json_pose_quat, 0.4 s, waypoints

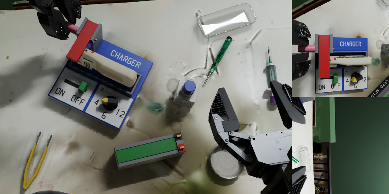R 374 -218 221, 96 15 -24, 15 -99 -2, 82. L 537 95 98, -13 -26 -96, -90 44 0, 16. Camera 139 7 857, 31 -8 -95, -2 -100 8
{"right": {"position": [0.374, -0.218, 0.221], "rotation": [0.055, -0.786, -0.055, -0.613], "gripper": 0.082}, "left": {"position": [0.537, 0.095, 0.098], "rotation": [0.127, 0.524, -0.839, 0.079], "gripper": 0.016}}

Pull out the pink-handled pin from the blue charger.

{"right": {"position": [0.377, -0.211, 0.217], "rotation": [0.055, -0.793, -0.070, -0.603]}, "left": {"position": [0.536, 0.095, 0.098], "rotation": [0.127, 0.522, -0.840, 0.078], "gripper": 0.004}}
